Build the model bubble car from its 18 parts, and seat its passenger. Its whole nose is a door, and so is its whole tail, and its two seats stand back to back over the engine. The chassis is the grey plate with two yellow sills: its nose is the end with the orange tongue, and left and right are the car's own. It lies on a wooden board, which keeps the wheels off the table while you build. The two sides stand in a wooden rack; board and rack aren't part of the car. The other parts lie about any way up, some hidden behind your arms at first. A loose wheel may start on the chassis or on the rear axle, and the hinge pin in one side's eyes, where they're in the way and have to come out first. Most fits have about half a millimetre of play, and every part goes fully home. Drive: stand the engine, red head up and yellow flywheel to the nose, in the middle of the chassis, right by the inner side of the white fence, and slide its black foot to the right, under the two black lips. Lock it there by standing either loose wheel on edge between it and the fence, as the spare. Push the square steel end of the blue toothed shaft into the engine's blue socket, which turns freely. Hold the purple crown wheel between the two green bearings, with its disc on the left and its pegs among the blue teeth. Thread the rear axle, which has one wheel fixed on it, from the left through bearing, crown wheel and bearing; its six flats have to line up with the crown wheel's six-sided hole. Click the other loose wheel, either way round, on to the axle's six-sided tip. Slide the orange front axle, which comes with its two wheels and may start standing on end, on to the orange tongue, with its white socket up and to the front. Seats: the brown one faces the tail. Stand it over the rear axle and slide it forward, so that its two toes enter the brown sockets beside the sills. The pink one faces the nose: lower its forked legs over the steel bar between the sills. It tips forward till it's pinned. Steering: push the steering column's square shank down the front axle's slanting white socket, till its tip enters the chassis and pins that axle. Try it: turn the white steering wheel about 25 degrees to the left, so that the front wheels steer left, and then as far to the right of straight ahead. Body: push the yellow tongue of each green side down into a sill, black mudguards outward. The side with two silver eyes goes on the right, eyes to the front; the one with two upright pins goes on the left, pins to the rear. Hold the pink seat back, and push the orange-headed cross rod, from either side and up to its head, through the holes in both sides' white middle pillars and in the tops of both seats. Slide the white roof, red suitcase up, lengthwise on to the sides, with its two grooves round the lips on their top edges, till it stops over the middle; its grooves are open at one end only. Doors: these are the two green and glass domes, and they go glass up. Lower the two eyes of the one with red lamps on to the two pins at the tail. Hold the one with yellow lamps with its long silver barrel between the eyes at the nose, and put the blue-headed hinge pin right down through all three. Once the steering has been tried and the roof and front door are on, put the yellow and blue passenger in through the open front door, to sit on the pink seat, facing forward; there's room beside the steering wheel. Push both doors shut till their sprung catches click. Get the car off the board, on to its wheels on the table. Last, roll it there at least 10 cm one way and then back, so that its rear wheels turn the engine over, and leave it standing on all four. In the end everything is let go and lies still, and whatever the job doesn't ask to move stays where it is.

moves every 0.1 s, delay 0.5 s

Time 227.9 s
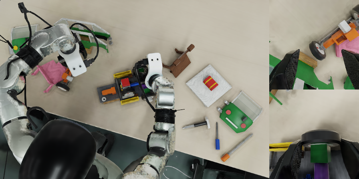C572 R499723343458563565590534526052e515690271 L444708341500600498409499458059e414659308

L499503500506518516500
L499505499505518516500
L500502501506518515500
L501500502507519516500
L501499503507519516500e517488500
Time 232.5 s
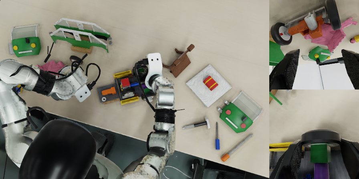C572 R499723343458563565590534526052e515690271 L433709330458583536430495429059e419646307

L510497502491497496500
L508497502492497497500
L508499502494494497500
L509501502496490497500
L509502501497488497500e515498505
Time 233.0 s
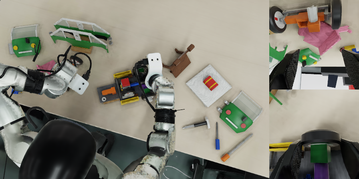C572 R499723343458563565590534526052e515690271 L431707330465589528448506415059e413647305

L507502500498490498500e513497503
L502502499499494499500
L499503498
L499502498
L499501498
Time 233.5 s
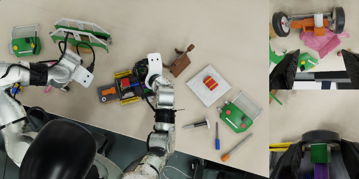C572 R499723343458563565590534526052e515690271 L434706332466593517457501410059e415647306

L500501498
L500501498
hold
hold
hold
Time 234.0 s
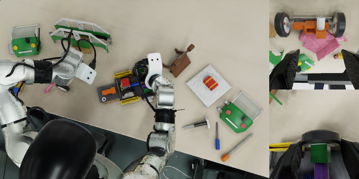C572 R499723343458563565590534526052e515690271 L436706332466593514463501407059e418646307

hold
L498511501500500501473
L496519502501500501473
L498516503501500501485
L498512505
L498511506
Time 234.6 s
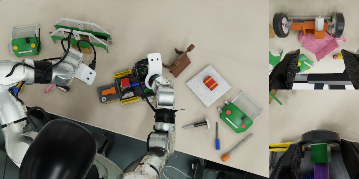C572 R499723343458563565590534526052e515690271 L435707332466593514463501407059e418647307

L497509505
L499507505
L499506504
L498507504
L498506504
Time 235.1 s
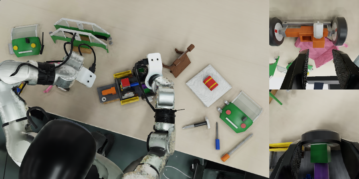C572 R499723343458563565590534526052e515690271 L434714331465593513463499407033e418650308

L498506505
L498506505
L498505505
L500502504502501500467
L501500503502501500467
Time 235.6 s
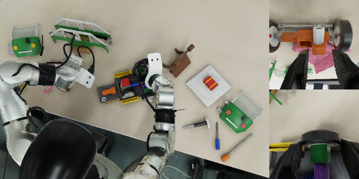C572 R499723343458563565590534526052e515690271 L432718332465593513464499407033e418653309

L501500502501500500482
L501500502501500500482
L501500502501501500482
L500499501
hold
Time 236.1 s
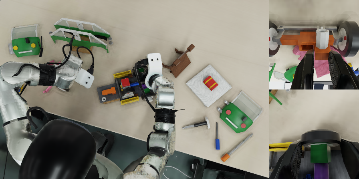C572 R499723343458563565590534526052e515690271 L431720333465593514463500407018e418654309

hold
hold
hold
L500492501
L500485501
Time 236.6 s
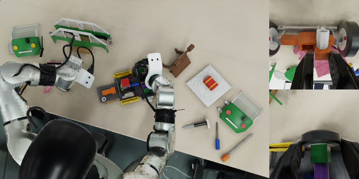C572 R499723343458563565590534526052e515690271 L432720333465593514463500407019e418654309

L499481500
L499482498
L499490498
L499497498
hold
hold
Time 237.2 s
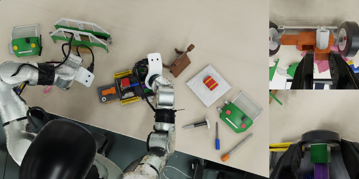C572 R499723343458563565590534526052e515690271 L432716334465593516463502407019e417653308

hold
L502501497499498492490
L506502494499496485490
L511503491498495479490
L515502490499496478490
L515501490499496478490
L517501489499496478490
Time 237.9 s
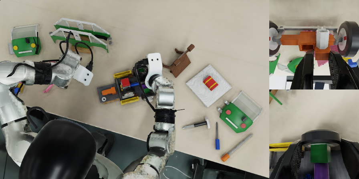C572 R499723343458563565590534526052e515690271 L432713333466593515463502407019e415650307

L517500488499497477490
L517500488499497477490
L517499488499496477490
L518498487499497477490
L517498487499496477490
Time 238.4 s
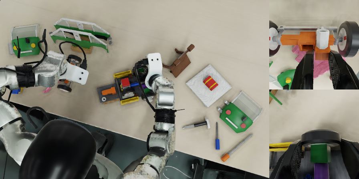C572 R499723343458563565590534526052e515690271 L434714330492599512474509404019e405652303

L518498487499497476490
L518498487499496476490
L518497487500496476490
L517497486499496476490
L516498486498496477490
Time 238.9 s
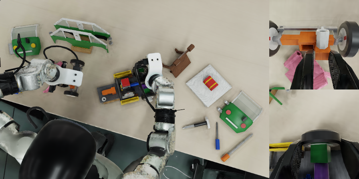C572 R499723343458563565590534526052e515690271 L438715325523597511486515402019e396653295

L516498487498496476490
L515499488499495476490
L514499489499494477490
L514499490499494477490
L513499491498494477490
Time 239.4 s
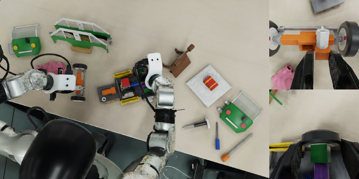C572 R499723343458563565590534526052e515690271 L443715320552584514499517401019e390653287

L513500491498494478490
L513502492499494478490
L513503492499494478490
L512505495499494479490
L510505498500494481490e504532505
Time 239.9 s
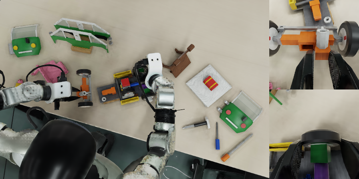C572 R499723343458563565590534526052e515690271 L449716314575564517511513401019e389655285

L508505499500494485490e503530501
L507501504502495489490
L508498507503497492490
L504503503500498495490
L503505501499498496490
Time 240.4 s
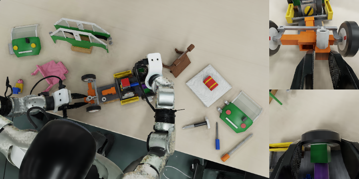C572 R499723343458563565590534526052e515690271 L455720310590538521521505402019e391664291

L503505501499498497490
L503504502499498497490
L501502502499498498490
hold
hold
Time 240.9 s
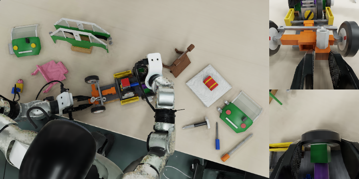C572 R499723343458563565590534526052e515690271 L458722311593527525525504403019e393674292

hold
hold
hold
hold
hold
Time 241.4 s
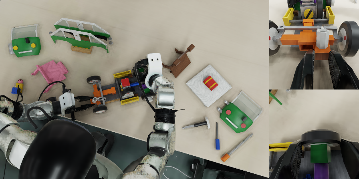C572 R499723343458563565590534526052e515690271 L459724311594525525525504403019e394676292

hold
hold
L500497499
L500494500498500500490
L500495500
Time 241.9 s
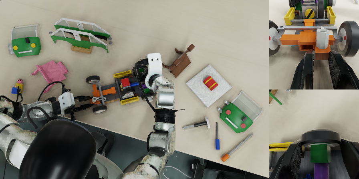C572 R499723343458563565590534526052e515690271 L459724311593524526526502404019e394676292

hold
L499502498
L499502499
L499502499
L499502499
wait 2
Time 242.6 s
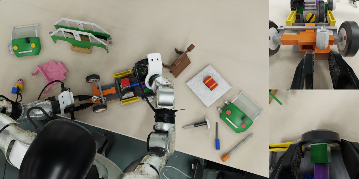C572 R499723343458563565590534526052e515690271 L459722311593524527527500404019e394675292

hold
L500502500
L501503501
L502505501
L503505501
L502503501
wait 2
